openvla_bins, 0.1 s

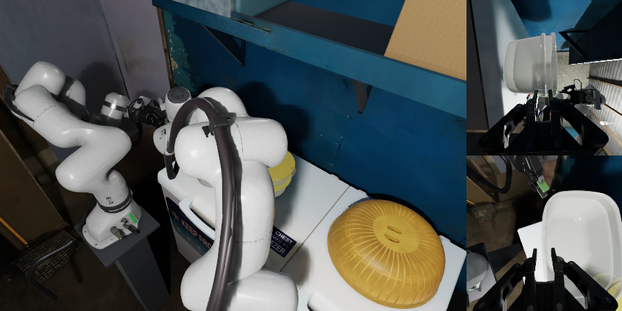R -211 -66 1202, -13 35 93, 87 -42 28, 37. L -298 -143 1382, 89 35 -27, 5 -69 -72, 28. Camera 1014, 0 -71 -70

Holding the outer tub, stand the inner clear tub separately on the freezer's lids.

128 128 128 128 128 128 101 128 127 128 129 128 128 78
